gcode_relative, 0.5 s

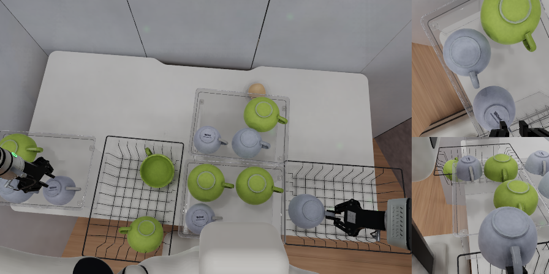R 173 -264 200, 9 67 -74, 100 -10 3, 10. L 194 483 231, -5 -7 -100, 91 -41 -2, 22. Camera 104 59 1032, 29 3 -96, 9 -100 0

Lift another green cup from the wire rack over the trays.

T1 G91 G1 X-7.6 Y59.2 Z17.0 A-1.3 B1.1 C8.8 S0.0
T2 G91 G1 X20.7 Y-54.2 Z-12.4 A-4.2 B0.0 C-12.3 S23.4
